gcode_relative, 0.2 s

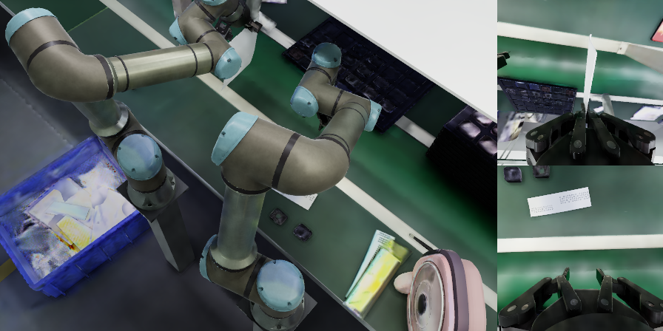R 490 26 93, 0 0 -100, 3 100 0, 62. L 524 331 260, 51 6 -86, -11 99 0, 2. Camera -274 -411 1418, 34 32 -89, 69 -73 0

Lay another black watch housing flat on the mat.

T1 G91 G1 X53.2 Y27.3 Z-5.4 A0.0 B-0.1 C-0.2 S61.1
T2 G91 G1 X-64.5 Y-1.6 Z0.8 A-0.3 B2.1 C9.3 S0.4
